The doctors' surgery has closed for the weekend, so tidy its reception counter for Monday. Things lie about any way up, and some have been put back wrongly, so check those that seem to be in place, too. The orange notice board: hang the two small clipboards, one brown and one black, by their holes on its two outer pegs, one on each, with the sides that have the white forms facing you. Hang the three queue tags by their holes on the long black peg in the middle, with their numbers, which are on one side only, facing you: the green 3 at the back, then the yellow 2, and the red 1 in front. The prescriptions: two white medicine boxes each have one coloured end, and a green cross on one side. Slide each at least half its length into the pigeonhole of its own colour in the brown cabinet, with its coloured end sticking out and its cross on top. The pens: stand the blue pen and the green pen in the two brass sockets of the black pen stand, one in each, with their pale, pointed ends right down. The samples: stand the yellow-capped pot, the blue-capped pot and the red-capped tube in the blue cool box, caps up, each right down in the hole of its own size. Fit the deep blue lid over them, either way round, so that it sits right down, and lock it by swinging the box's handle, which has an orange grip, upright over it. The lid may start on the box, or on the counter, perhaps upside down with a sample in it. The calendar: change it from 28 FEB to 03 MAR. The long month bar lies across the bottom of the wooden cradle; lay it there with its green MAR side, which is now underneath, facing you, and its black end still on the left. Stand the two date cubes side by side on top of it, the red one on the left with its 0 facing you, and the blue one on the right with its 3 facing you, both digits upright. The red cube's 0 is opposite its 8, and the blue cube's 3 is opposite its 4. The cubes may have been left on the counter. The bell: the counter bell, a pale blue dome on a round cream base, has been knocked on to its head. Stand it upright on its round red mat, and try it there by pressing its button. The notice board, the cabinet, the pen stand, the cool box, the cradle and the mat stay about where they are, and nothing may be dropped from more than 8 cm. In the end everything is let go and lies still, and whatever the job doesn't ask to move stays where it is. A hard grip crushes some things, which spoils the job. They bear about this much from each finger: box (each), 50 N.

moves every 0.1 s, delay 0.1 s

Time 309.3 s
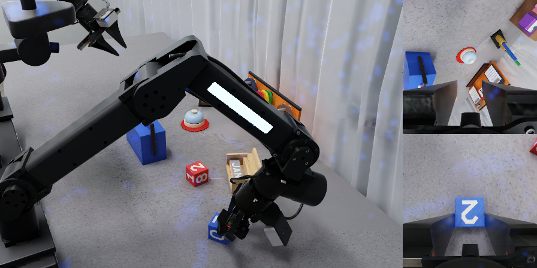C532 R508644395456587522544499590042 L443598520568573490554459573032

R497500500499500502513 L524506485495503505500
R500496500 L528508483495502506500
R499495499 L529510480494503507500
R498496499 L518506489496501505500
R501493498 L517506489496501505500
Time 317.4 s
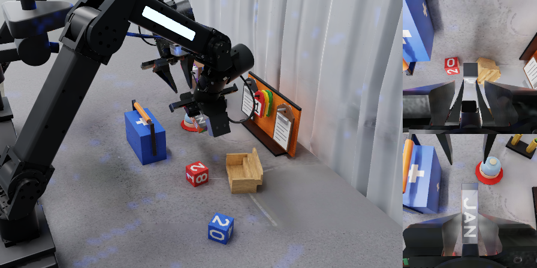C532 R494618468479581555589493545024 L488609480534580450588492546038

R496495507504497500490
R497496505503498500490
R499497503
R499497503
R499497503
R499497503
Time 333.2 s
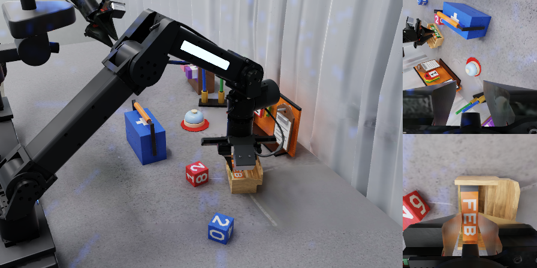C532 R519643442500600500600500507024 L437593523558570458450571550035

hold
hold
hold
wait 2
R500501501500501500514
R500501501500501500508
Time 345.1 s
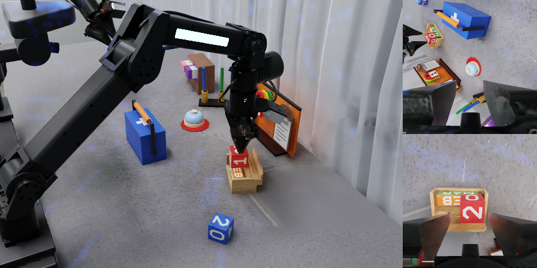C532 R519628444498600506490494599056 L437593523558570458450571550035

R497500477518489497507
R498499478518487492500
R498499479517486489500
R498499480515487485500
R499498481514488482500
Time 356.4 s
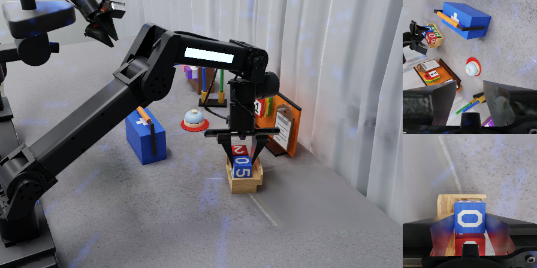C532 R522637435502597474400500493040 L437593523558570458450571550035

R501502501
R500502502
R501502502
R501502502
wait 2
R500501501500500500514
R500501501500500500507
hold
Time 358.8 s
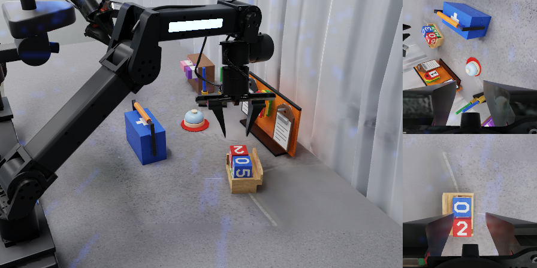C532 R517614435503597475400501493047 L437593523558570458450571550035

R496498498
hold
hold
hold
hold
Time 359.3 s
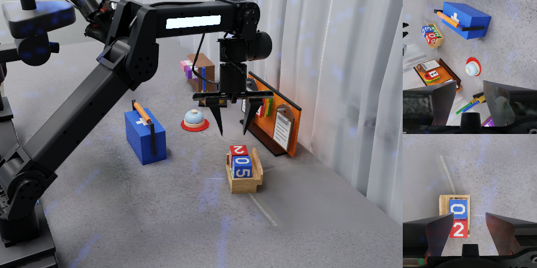C532 R515613434502596474400500493047 L437593523558570458450571550035

hold
hold
hold
hold
hold
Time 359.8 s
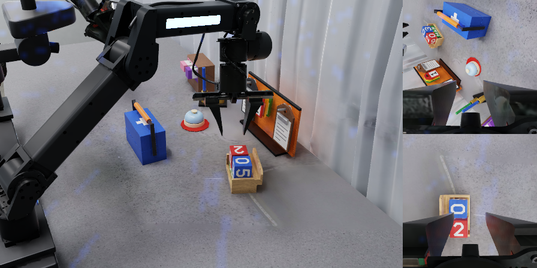C532 R515613434502596474400500493047 L437593523558570458450571550035

hold
hold
hold
hold
hold
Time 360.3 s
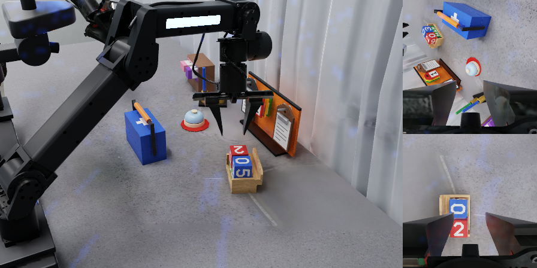C532 R515613434502596474400500493047 L437593523558570458450571550035

done
